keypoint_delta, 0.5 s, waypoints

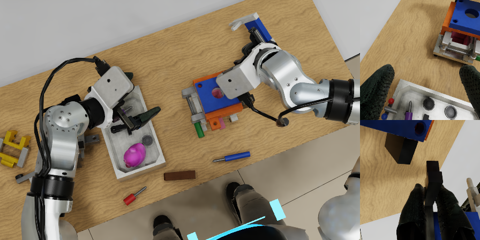R 136 800 353, -14 82 55, -59 -51 63, 10. L -74 796 264, 64 58 50, 61 1 -79, 73. Camera 951, 0 97 26, 100 0 0

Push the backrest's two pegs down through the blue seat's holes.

R474477487522498503521518480 L500500500503500496498500504
